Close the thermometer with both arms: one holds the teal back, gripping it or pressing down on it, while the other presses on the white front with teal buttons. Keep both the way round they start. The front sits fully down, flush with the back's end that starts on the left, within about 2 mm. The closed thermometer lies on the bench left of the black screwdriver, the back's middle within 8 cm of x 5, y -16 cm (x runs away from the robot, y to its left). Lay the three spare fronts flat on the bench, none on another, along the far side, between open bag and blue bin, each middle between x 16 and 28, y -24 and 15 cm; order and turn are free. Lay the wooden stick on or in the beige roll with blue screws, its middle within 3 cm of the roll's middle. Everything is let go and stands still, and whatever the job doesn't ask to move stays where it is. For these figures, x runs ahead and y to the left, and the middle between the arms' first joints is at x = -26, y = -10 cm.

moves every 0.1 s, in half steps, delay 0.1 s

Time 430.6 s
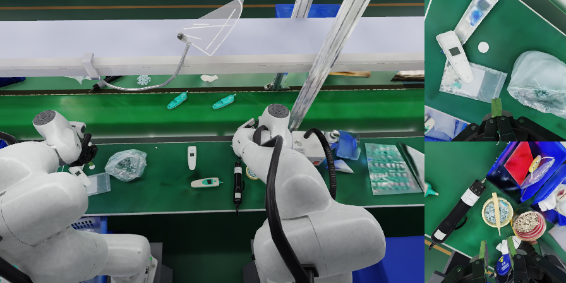C559 R559747380500600500572500569032e554622277 L378752376501600501577499564000e420619287

hold
hold
hold
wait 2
L490500500500498500540
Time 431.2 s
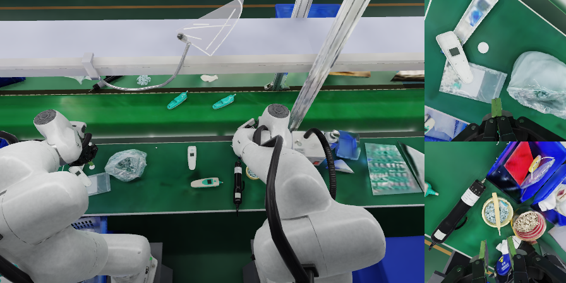C559 R559747380500600500572500569032e554622277 L377752376501600501577499564000e420620288

L480502499500498500540
L461520496500494500540
L449538494500490500540
L437566490500488500532
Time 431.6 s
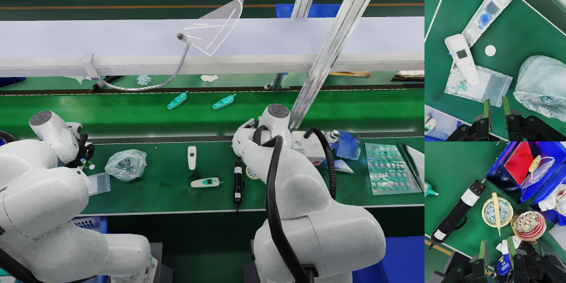C559 R559747380500600500572500569032e554622277 L370755374500600500573500568028e419621294

L433578491500486500523
L441574492500488500515
L451562495500490500506
L473536499502494499500
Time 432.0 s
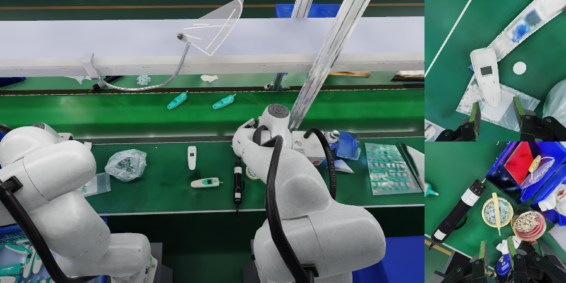C559 R559747380500600500572500569032e554622277 L357771372500600499566501575052e417625310

L480522499502496499500
L494508502
hold
L504500502
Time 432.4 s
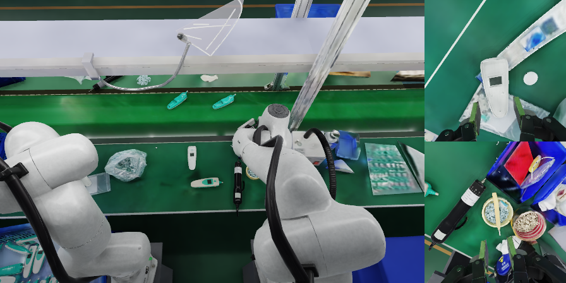C559 R559747380500600500572500569032e554622277 L355773372500600499565500576052e416627314

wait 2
L504508502
L504516502503502501500
L501526502
L500528500
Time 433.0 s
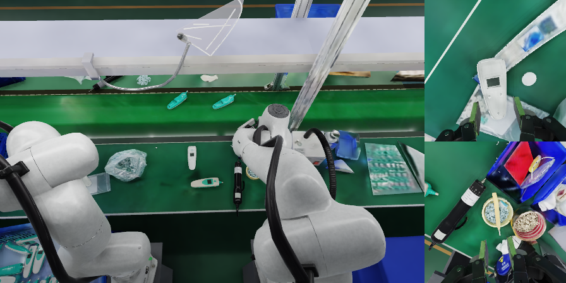C559 R559747380500600500572500569032e554622277 L356776372500600501566500575052e416628316

L500522500
L499516503
L498514501
L498516501
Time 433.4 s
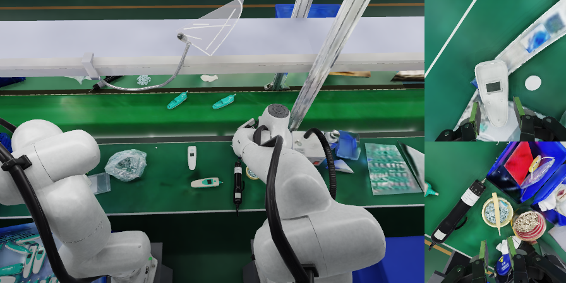C559 R559747380500600500572500569032e554622277 L356779372500600501566500575052e415630319

L498516501
L499514503
L499508503
hold
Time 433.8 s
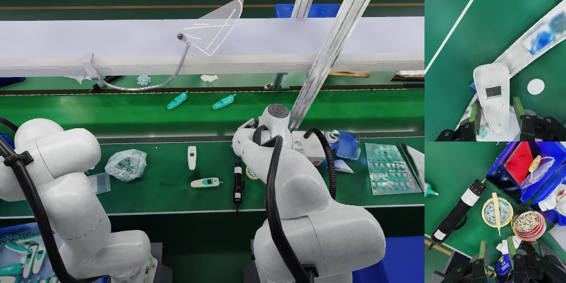C559 R559747380500600500572500569032e554622277 L356782372500600501566500575052e414631321

hold
hold
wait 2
L500500500500502500460
L500500500500502500460
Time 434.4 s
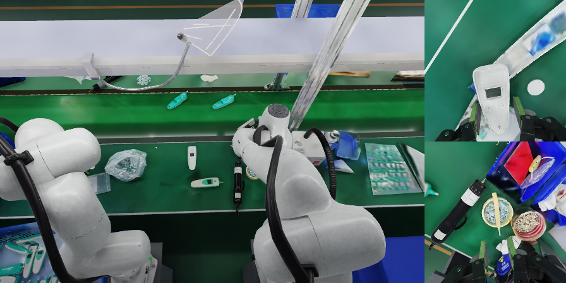C559 R559747380500600500572500569032e554622277 L356782372500600501567500575044e414631321

L500500500500500500460
L500500500500500500460
L500500500500500500461
L500500500500500500461
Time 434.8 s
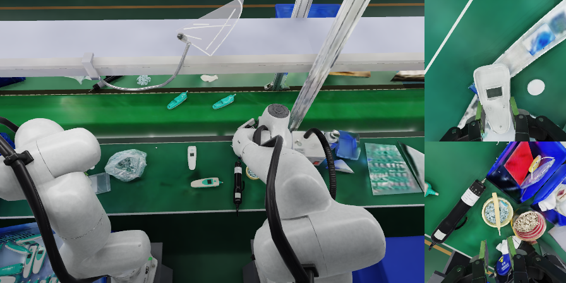C559 R559747380500600500572500569032e554622277 L356782372500600501566499575038e414631321

L500500500500500500461
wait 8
L500488500
L500478500
L503450498
L508430497
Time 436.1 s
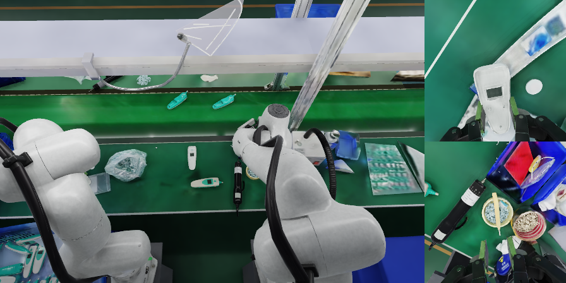C559 R559747380500600500572500569032e554622277 L356776373500600501566499575038e416628315

L522418500497504499490
L531418503496508498490
L558418511494516499490
L578414514493522497490
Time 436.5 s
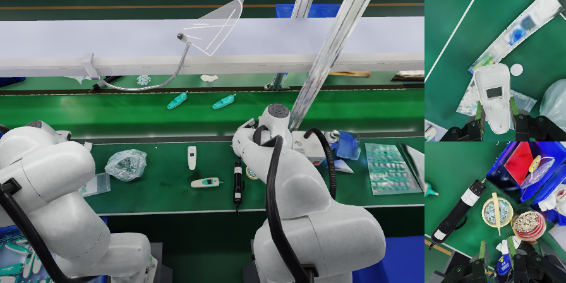C559 R559747380500600500572500569032e554622277 L361761375501600500572500570038e418623303

L606434516493522497490
L616460517493522497490
L625490515494522499490
L628498516493522497490
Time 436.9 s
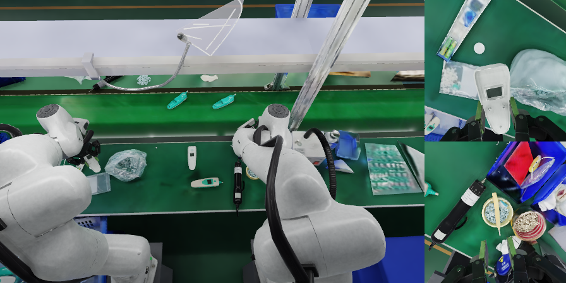C559 R559747380500600500572500569032e554622277 L388752380502600494584502555038e422620291

L624498514493522497490
L625498515495522496490
L626500517495522496490
L627500514495522496490
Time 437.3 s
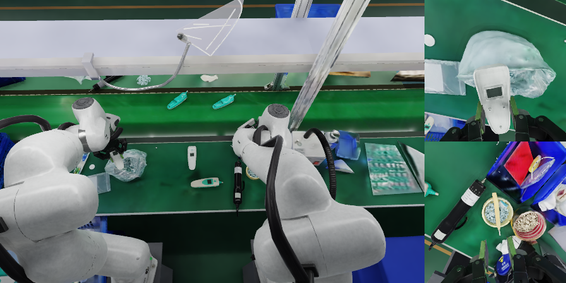C559 R559747380500600500572500569032e554622277 L411752383502600491591501541038e425620292

L623502517493522497490
L623506519493522497490
L621522523493522497490
L619534527493522497490
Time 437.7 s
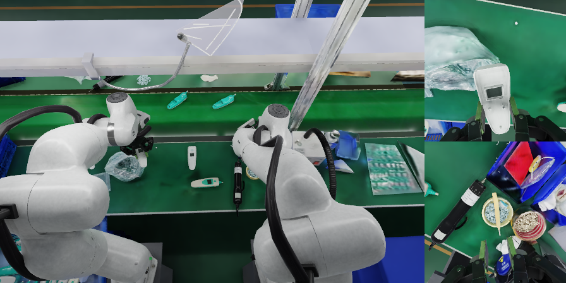C559 R559747380500600500572500569032e554622277 L437753387502599487597501525038e431621298

L609552531493522497490
L603562536493522497490
L596570536495522496490
L593572535495522496490
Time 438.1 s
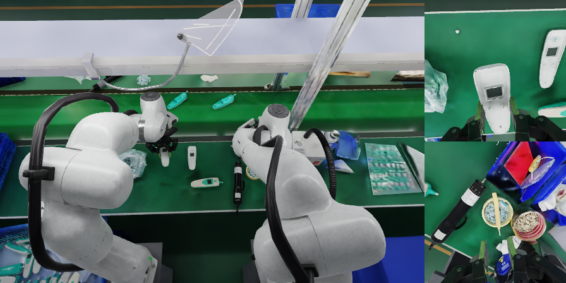C559 R559747380500600500572500569032e554622277 L459766393501598482600500508038e440626313

L561574526496512498490
L530574516
L503554505
L501532502
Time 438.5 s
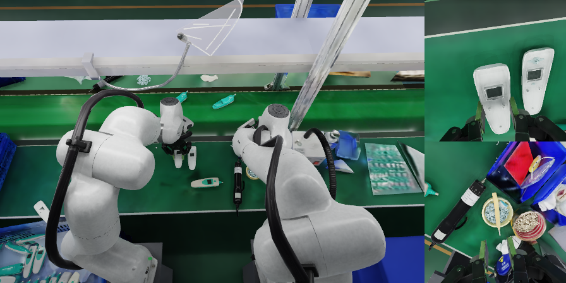C559 R559747380500600500572500569032e554622277 L468781396501598480600500503038e446634325

L503514501
L498514501
L500510500
hold
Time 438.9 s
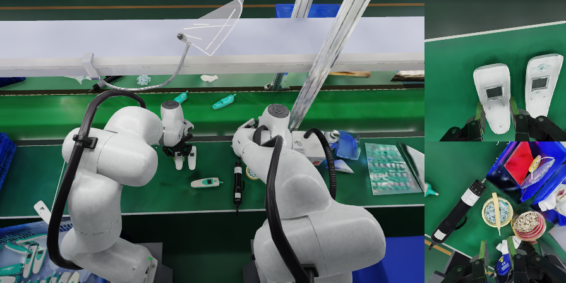C559 R559747380500600500572500569032e554622277 L468784396501598480600500503038e447635328

hold
hold
hold
hold
L499498498500502500514
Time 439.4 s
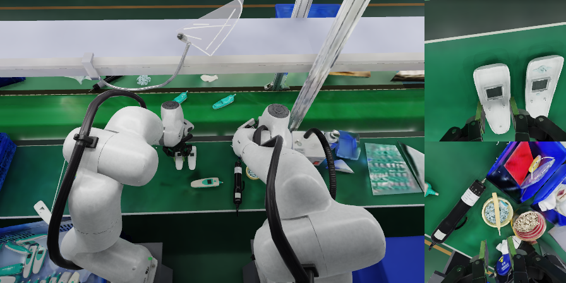C559 R559747380500600500572500569032e554622277 L468783397501598480600499503038e447636328

L499498498500502500513
L499498498500500500513
L500498500500500500508
L500488500
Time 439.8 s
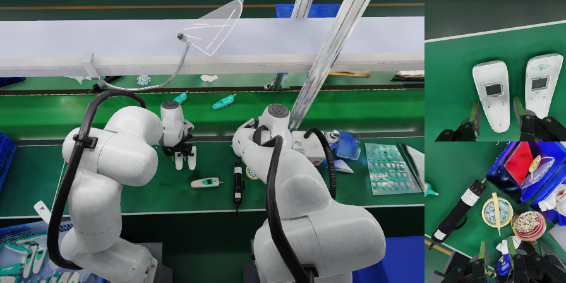C559 R559747380500600500572500569032e554622277 L468783396501598480600499502052e447635327

L500478500
L493446497
L485424496
L447410480502492503500
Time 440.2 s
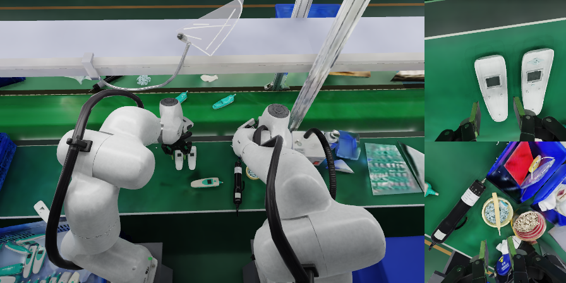C559 R559747380500600500572500569032e554622277 L466771396501598480600499503052e443630319

L415414469504486502500
L389428455504484502500
L389432455504484502500
L387450452505482504500
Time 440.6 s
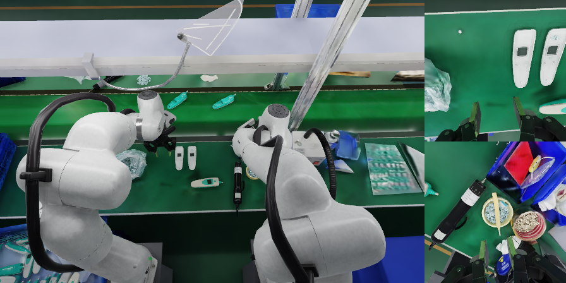C559 R559747380500600500572500569032e554622277 L447757389502598483599500514052e435623305

L380462449505482504500
L375482443505482504500
L376492445505482504500
L380500442506482501500
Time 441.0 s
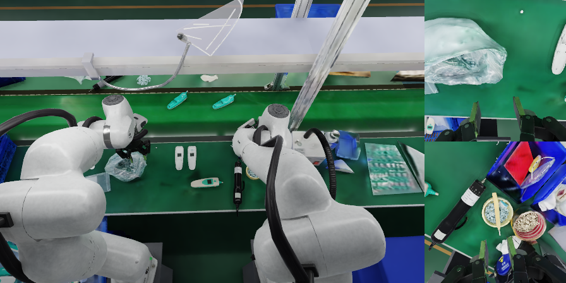C559 R559747380500600500572500569032e554622277 L422752378502599486596502529052e427619289

L377502442506484501500
L377500442507484503500
L377500442505482504500
L378500443505482504500
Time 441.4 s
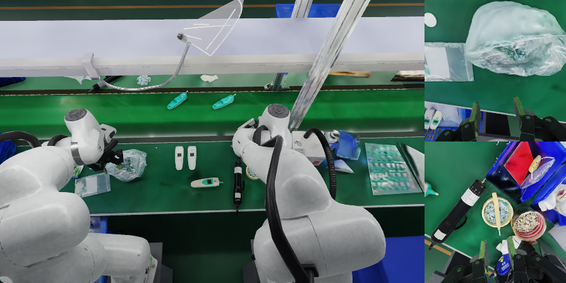C559 R559747380500600500572500569032e554622277 L396752365503599490591501542052e423619279

L375500443505484504500
L376508445505484504500
L379516445504482502500
L379532448504482502500
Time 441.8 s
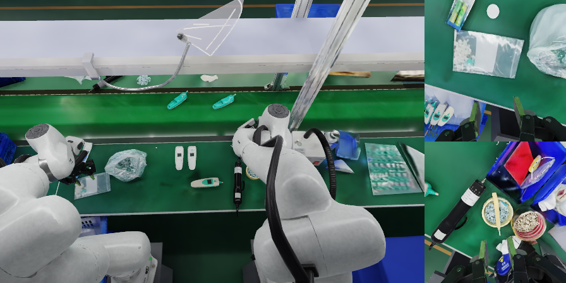C559 R559747380500600500572500569032e554622277 L368754352503600494583501556052e420619277

L377542452505484504500
L380554454505482504500
L383558454504482502500
L387560457504484502500
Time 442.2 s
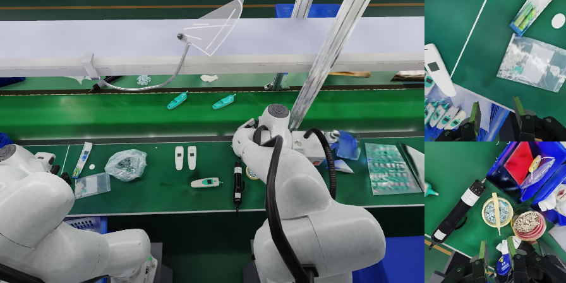C559 R559747380500600500572500569032e554622277 L344764341502600497575501567052e414622291

L387558459504484502500
L404548464504486502500
L417540472504488502500
L446526486504492502500
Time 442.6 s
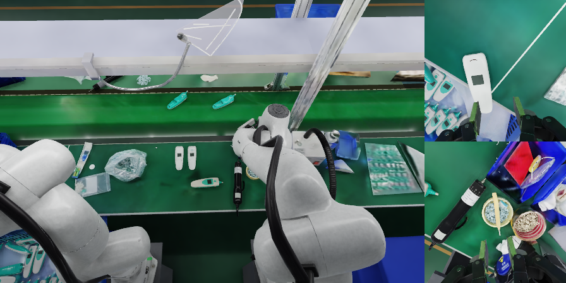C559 R559747380500600500572500569032e554622277 L327773334500600500568500574052e407626307

L465518488
L487506499
L494502502
hold
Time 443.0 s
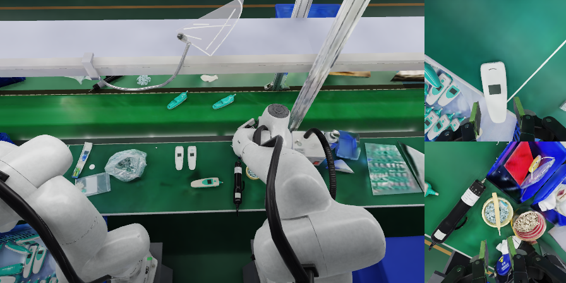C559 R559747380500600500572500569032e554622277 L323775332500600501567500574052e404629311

hold
hold
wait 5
L500508500
L500518500500502500500
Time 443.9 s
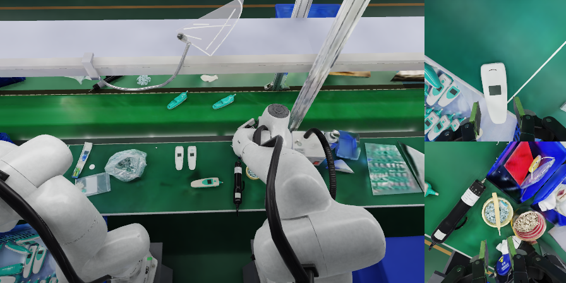C559 R559747380500600500572500569032e554622277 L323776332500600500567500574052e403630312

L500526500
L500524500500502500500
L500518500
L499516498
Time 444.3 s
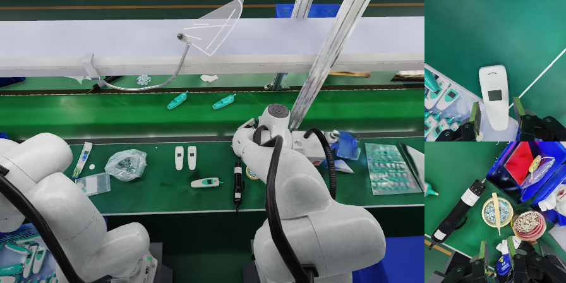C559 R559747380500600500572500569032e554622277 L323780332500600500568500573052e401632314

L500514500500502500500
L498514501
L498512501
L497512499
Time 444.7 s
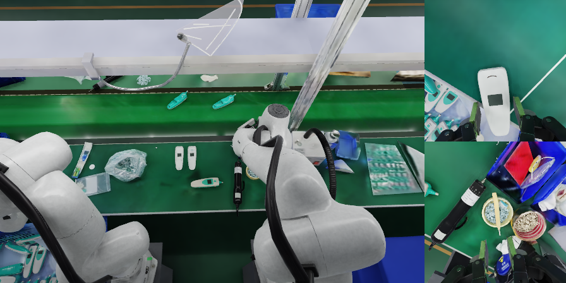C559 R559747380500600500572500569032e554622277 L323784332500600500569500573052e400633316

L500508500
hold
hold
hold
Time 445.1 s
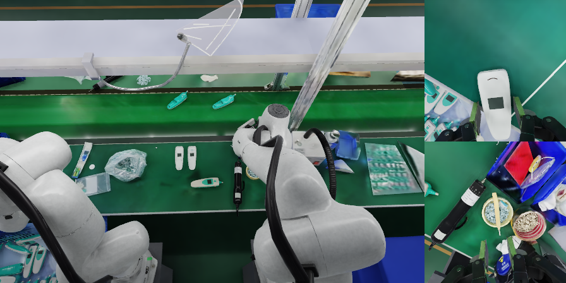C559 R559747380500600500572500569032e554622277 L323784332500600500569500573052e399634316

hold
L500498500500500500460
L500498500500500500460
L500498500500500500460
L503500501500500500460
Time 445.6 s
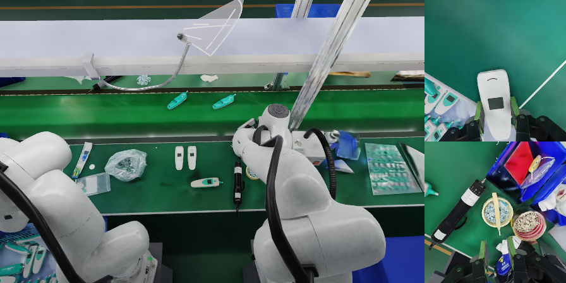C559 R559747380500600500572500569032e554622277 L322784332500600500568500573040e399634316

L503500501500500500460
L503500501500500500460
hold
hold
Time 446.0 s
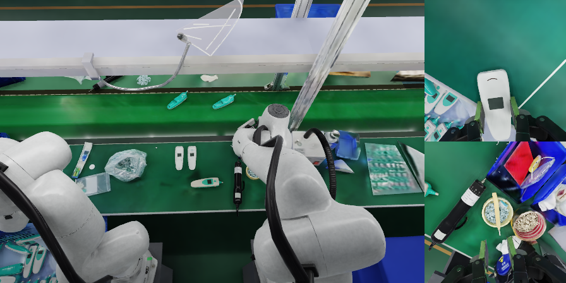C559 R559747380500600500572500569032e554622277 L323784332500600500568500573040e400633315

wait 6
L500490500
L500478500
L504448502
L508428502
L536426514499504498490
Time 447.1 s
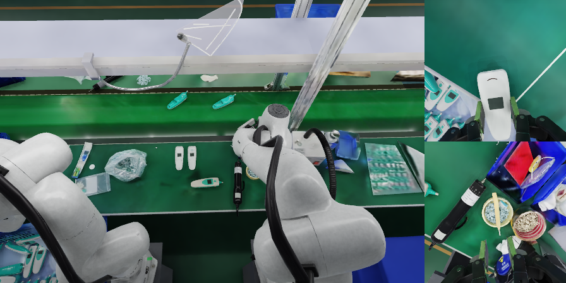C559 R559747380500600500572500569032e554622277 L323776333500600501569500573040e404629310

L562438523499508498490
L591450539498514501490
L603450543498518501490
L608448544500518500490
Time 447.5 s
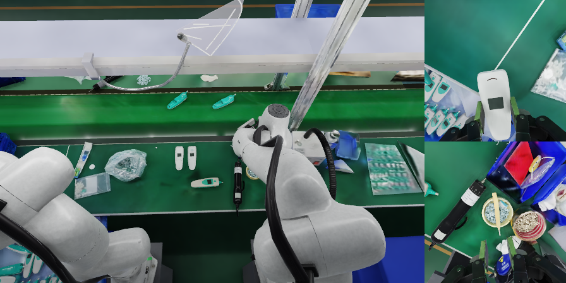C559 R559747380500600500572500569032e554622277 L341764341500600500576500565040e413622293

L605446542500516500490
L604452545498516501490
L608458547497518499490
L610470553497518499490
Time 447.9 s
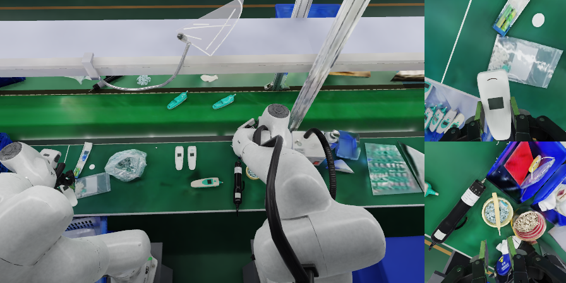C559 R559747380500600500572500569032e554622277 L363755350500600500584500555040e419620275

L610476553500518500490
L611486555498518501490
L609492556500516500490
L611496559499516498490
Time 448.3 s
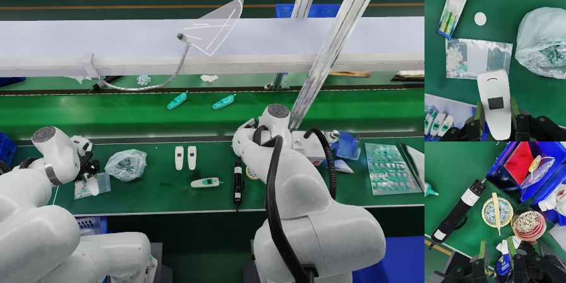C559 R559747380500600500572500569032e554622277 L387751362500600499590500543040e422620271

L613498561500516500490
L611500562498518501490
L610500565500518500490
L609500563499516498490
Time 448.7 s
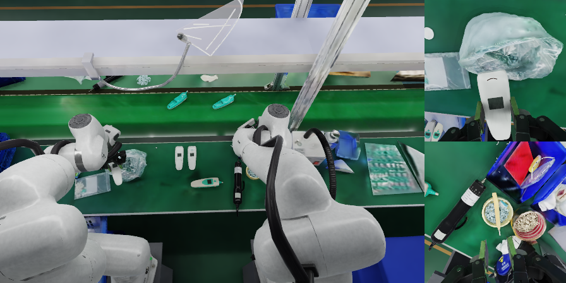C559 R559747380500600500572500569032e554622277 L411751374500600499596500530040e424619278

L609500563499516498490
L609506566499518498490
L609514566497518499490
L597542566498518501490
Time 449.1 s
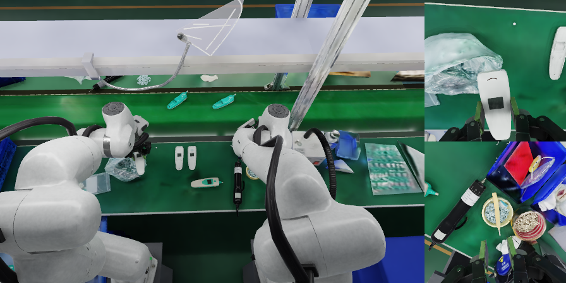C559 R559747380500600500572500569032e554622277 L434753386500600498599500516040e429620292

L588562568500516500490
L568588563501516497490
L555596559499518498490
L530590540500510500490
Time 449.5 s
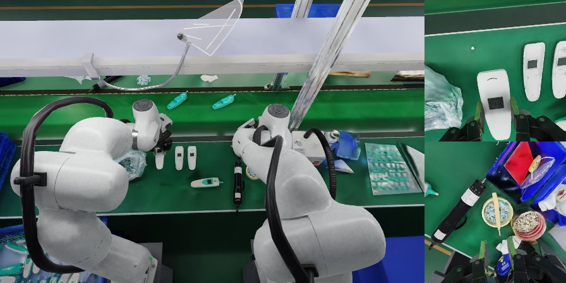C559 R559747380500600500572500569032e554622277 L451772399500600497600500503040e438626313

L517580525
L503552508
L502532506
L502518506
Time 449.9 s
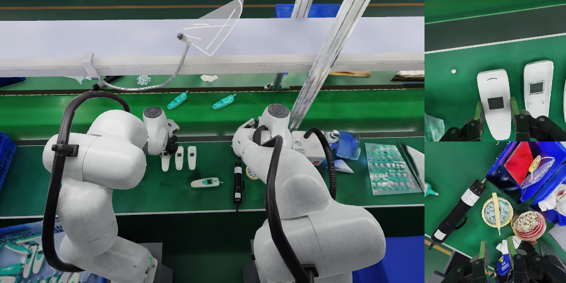C559 R559747380500600500572500570032e554622277 L452782400499600498600501502040e442631323

L499516506
L498510504
L499504506
L502498506
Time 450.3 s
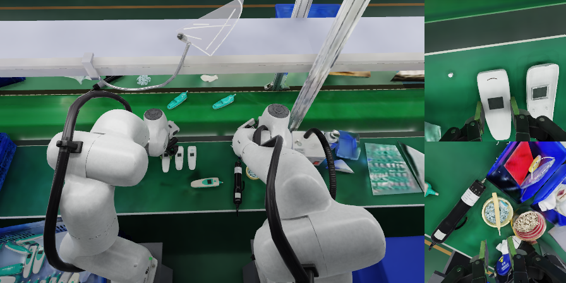C559 R559747380500600500572500570032e554622277 L452784400499600498600501502040e442632325

L501500504
hold
hold
L499500503499500498514
L499500503499500498512
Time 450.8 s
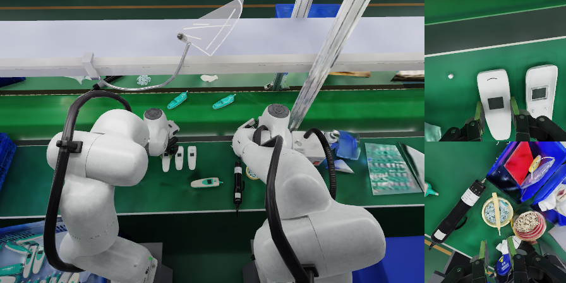C559 R559747380500600500572500570032e554622277 L452784400500600498600500503040e442632325

L500498500500500500512
L500498500500500500506
L500488500
L497478499
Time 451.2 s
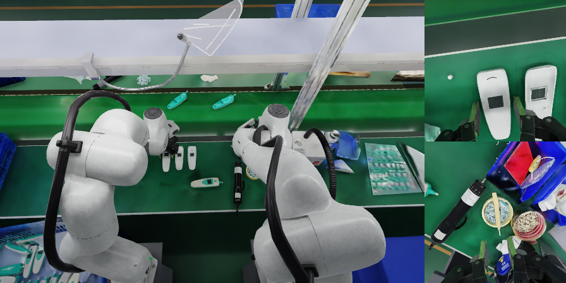C559 R559747380500600500572500570032e554622277 L452783401500600497600500502052e441631323

L499446496
L502422489
L512402468
L518400449
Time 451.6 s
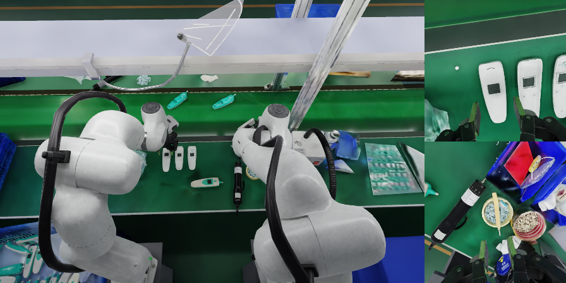C559 R559747380500600500572500570032e554622277 L453769399501600497600499502052e438626314

L520414445
L516424453
L510452469
L508470477
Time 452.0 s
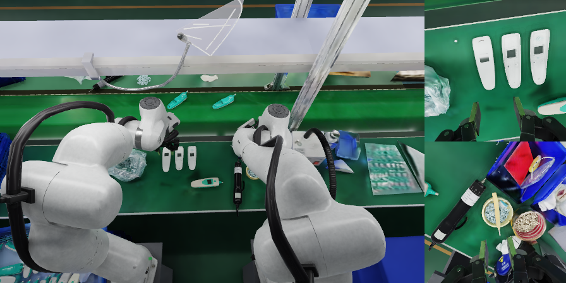C559 R559747380500600500572500570032e554622277 L457753390501600497600499502052e434621298

L502490489
L499498496
hold
hold
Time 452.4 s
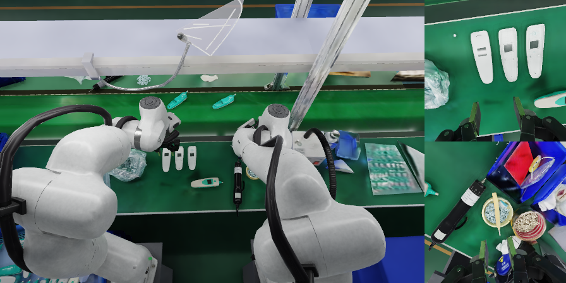C559 R559747380500600500572500570032e554622277 L457752388501600497600500502052e433620295

hold
hold
hold
hold
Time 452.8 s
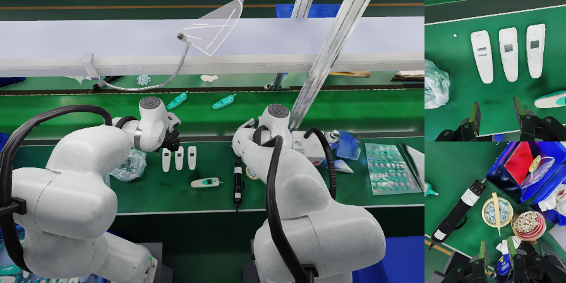C559 R559747380500600500572500570032e554622277 L457752388500600497600500502052e433620295

hold
hold
hold
hold
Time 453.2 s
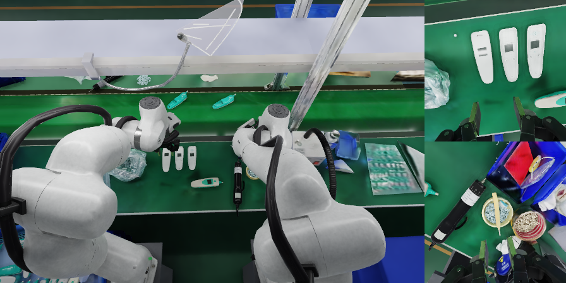C559 R559747380500600500572500570032e554622277 L457752388500600497600500502052e433620295

hold
hold
hold
hold
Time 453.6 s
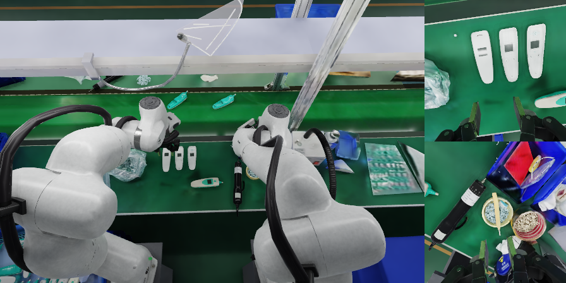C559 R559747380500600500572500570032e554622277 L457752388500600497600500502052e433620295

done
